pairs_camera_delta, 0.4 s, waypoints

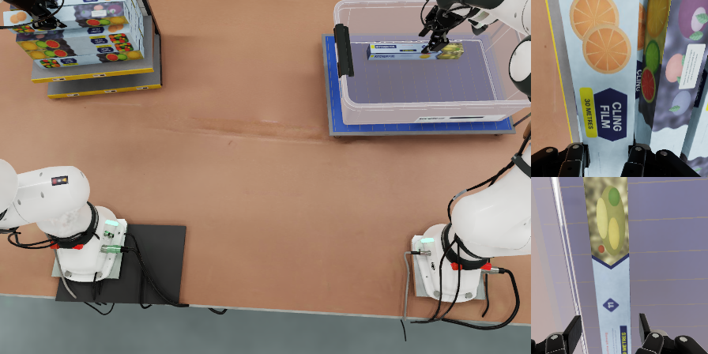R 526 -446 1245, -22 30 93, 0 95 -31, 64. L -582 -452 1064, 24 6 97, -12 -99 9, 37. Camera 1142, 0 -33 -94

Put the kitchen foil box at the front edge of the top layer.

R: position x=+4 y=+9 z=+19 rotation rx=+0.9 ry=+0.2 rz=-0.6 grip=-1 | L: position x=-2 y=-8 z=+12 rotation rx=+0.9 ry=+1.7 rz=+0.1 grip=-37
